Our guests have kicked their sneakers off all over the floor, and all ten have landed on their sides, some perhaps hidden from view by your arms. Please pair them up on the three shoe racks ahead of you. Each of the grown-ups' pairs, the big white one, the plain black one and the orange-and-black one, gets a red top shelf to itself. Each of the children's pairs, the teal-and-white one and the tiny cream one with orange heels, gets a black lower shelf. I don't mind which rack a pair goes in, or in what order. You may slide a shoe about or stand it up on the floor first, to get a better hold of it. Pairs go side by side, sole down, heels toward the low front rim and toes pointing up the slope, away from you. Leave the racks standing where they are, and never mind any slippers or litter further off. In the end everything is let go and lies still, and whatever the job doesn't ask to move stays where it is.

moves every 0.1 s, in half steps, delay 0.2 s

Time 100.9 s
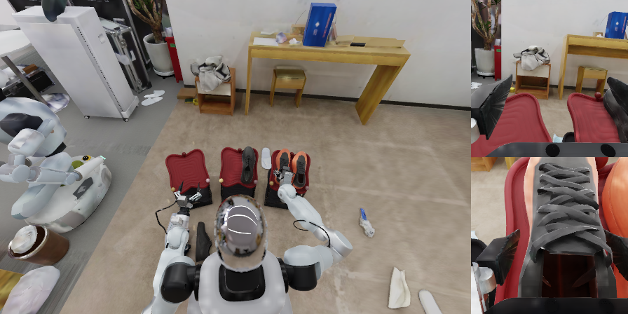C551 R582782463514542589599500485080e616746316 L434737407512481597599495487094e414765244

R496502500
R496502500
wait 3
R497496488 L496520502494498498500
R495492478 L492542506486496497500
R495484456 L484586507474492495500
R493478440 L479616509464488492500
R490472423 L480638503458486492500
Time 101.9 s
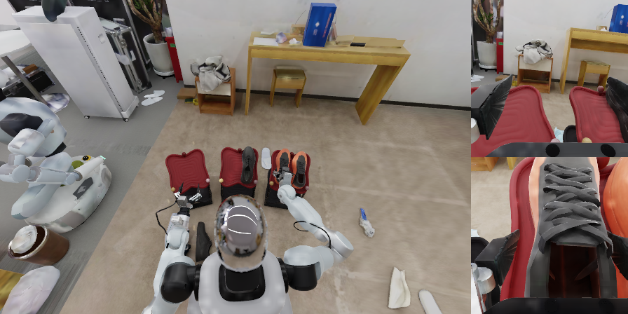C551 R580781460513543590599499486081e618746314 L433743408510487599599493489094e415765244

R489470417 L484638497456486491500
R492480403500502504500 L491642485456488493500
R492492393500504506500e530480428 L497638476458490494500
R508534390497508512500e525484419 L504638462458490496500
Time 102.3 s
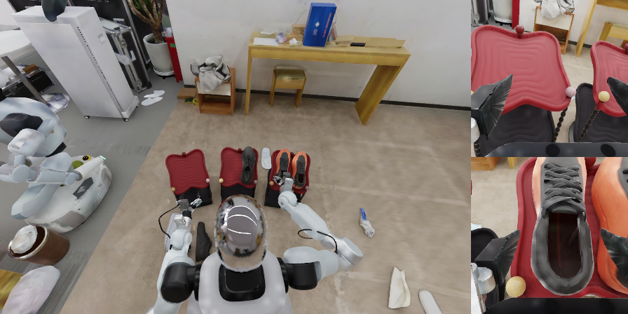C551 R579775445514543589599500485081e623742305 L429771408500517598599486503094e419766243

R524568395495514518500 L509636454458492498500
R556598401493520518500 L515634445458494498500
R571604412493522516500 L516632439458494500500e494498500
R591598413491522510500 L522628431460496500500e482494499
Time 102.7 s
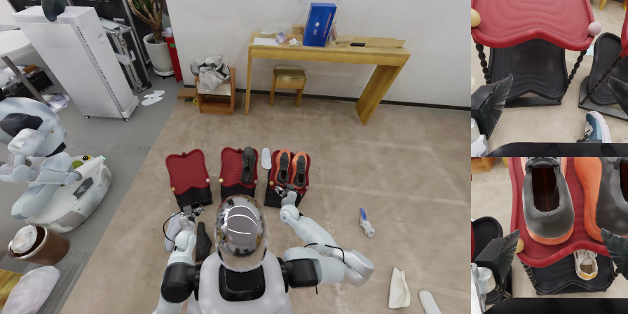C551 R581781426516544588597510477081e628738291 L429799399494546588598486514094e422768243

R603586412492524504500 L524624427462498502500
R613568410494524500513e517458443 L525622421464500504500
R616560407494524498513e515454447 L525622415464500504500e486496501
R620546403492524494510 L523616415464500504500e475494509
